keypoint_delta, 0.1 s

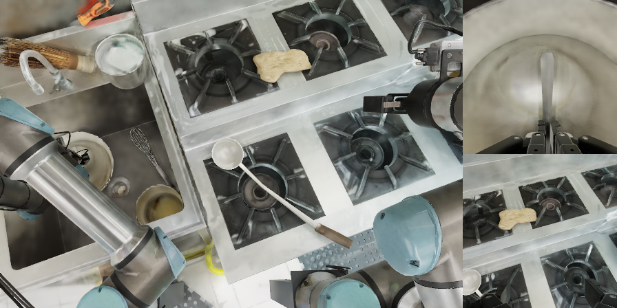R 312 546 309, -2 86 50, 100 0 4, 88. L -596 1259 408, -6 99 12, 90 0 43, 9. Camera 1318, 1 94 35, 100 -1 0

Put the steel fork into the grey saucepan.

L499516500492501496508501504
